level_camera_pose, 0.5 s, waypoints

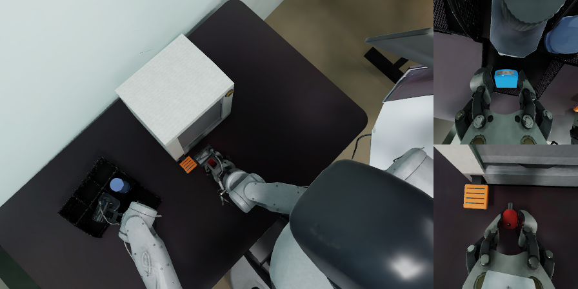R -24 1315 201, -49 71 50, 71 0 70, 30. L -277 1300 14, -26 96 9, 35 1 94, 49. Camera 1334, 0 98 19, 100 0 0
R494829300451571550571500570030 L431825254474596509535501594049

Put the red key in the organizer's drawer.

R495826300451571550571500570037 L431822254474596510535499594057
